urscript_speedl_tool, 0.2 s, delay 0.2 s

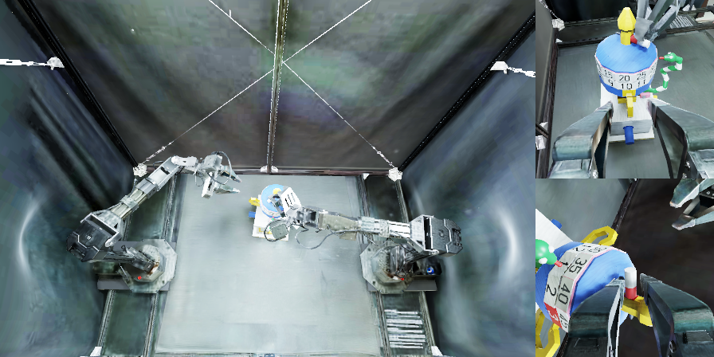R 47 936 399, -65 58 50, -38 -81 44, 14. L -73 928 447, 91 39 -16, -16 -3 -99, 33. Camera 1236, 3 89 46, 100 -3 0

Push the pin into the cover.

speedl(in_tool([-0.001, 0.006, -0.011, -0.03, 0.01, -0.01]), a=5) # right
rq_move(153) # right
speedl(in_tool([0.000, 0.000, 0.000, 0.00, 0.00, 0.00]), a=5) # left
rq_move(122) # left
